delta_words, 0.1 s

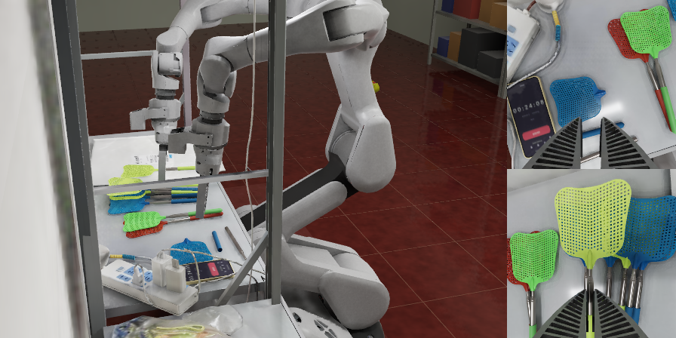R -265 757 1656, -6 98 -21, -11 20 97, 7. L -130 715 1394, -13 99 1, 5 0 100, 25. Base. Camera 822, 0 40 92, 100 0 0

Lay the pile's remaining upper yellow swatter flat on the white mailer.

R right 1 up 1 away 1 close 7 L right 0 tipaway 0 open 2
